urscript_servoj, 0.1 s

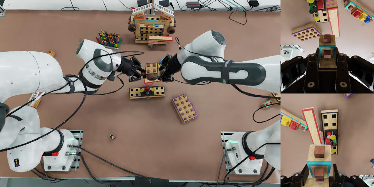R joints 51 -1 1 -135 40 153 108, 336 -35 237, 0 49 -87, -100 0 -1, 51. L joints -74 -2 26 -139 -84 151 -64, 339 48 233, -1 -74 -68, 100 -3 2, 32. Camera -49 58 1044, 33 1 -95, 1 -100 -1
servoj([0.8860, -0.0193, 0.0207, -2.3626, 0.7055, 2.6775, 1.8847]) # right
rq_move(107) # right
servoj([-1.2969, -0.0357, 0.4607, -2.4306, -1.4594, 2.6296, -1.1183]) # left
rq_move(164) # left

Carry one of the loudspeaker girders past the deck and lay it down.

servoj([0.8804, -0.0271, 0.0150, -2.3611, 0.7027, 2.6643, 1.8908]) # right
rq_move(108) # right
servoj([-1.2921, -0.0327, 0.4693, -2.4348, -1.4539, 2.6258, -1.1275]) # left
rq_move(254) # left
